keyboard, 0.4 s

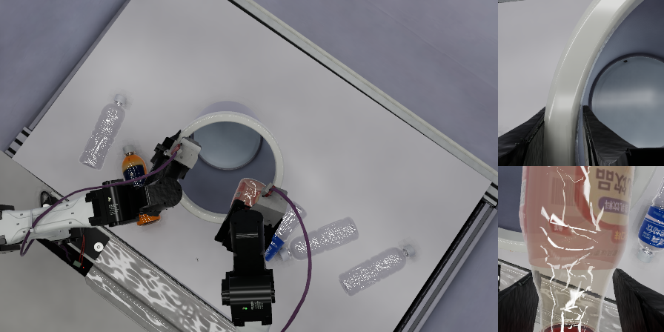R -19 1141 0, -2 81 58, 91 26 -33, 50. L -143 1182 188, 39 31 87, 85 24 -46, 20. Camera 1492, 0 99 10, 100 0 0

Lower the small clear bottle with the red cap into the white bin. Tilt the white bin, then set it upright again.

R> a5 f6 w5 k1 q3 j1 x43 L> d2 r2 s13 i2 x20
